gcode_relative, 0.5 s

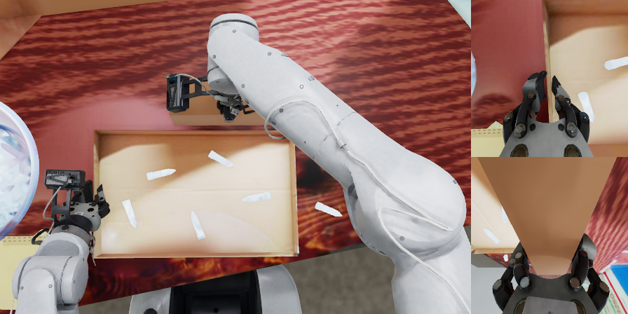R 509 -28 100, 0 1 -100, 100 0 0, 88. L 319 275 22, 64 -2 -77, -3 -100 0, 9. Camera 294 -3 850, 12 -5 -99, -1 -100 5

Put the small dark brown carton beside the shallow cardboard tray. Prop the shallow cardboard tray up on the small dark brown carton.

T1 G91 G1 X-0.4 Y0.8 Z-11.5 A0.3 B-0.1 C-0.2 S120.6
T2 G91 G1 X0.0 Y0.0 Z0.0 A0.0 B0.0 C0.0 S0.0
